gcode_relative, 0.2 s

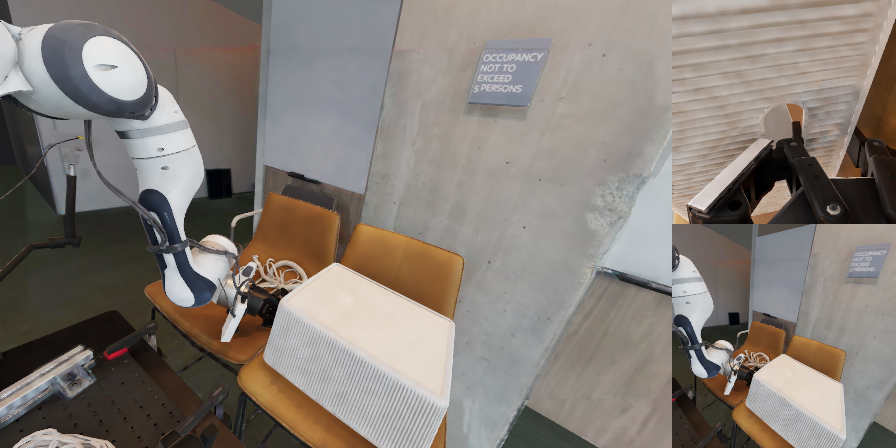R 610 -89 45, 53 -78 -34, -10 34 -94, 39. Camera 157 -441 541, 80 51 -33, 57 -81 14

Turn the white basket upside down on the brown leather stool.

G91 G1 X-0.3 Y-0.4 Z-0.3 A0.0 B0.0 C0.0 S0.4
